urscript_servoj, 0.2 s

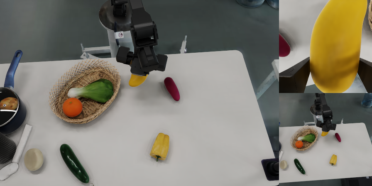R joints 15 125 114 -81 0 28, 401 109 100, -4 -1 -100, -23 -97 2, 60. Camera 962 103 964, -46 0 -89, 0 100 0
servoj([0.2627, 2.1878, 1.9906, -1.4079, -0.0017, 0.4971])
rq_move(78)

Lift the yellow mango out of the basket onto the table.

servoj([0.2629, 2.1838, 1.9236, -1.3447, -0.0016, 0.4965])
rq_move(95)
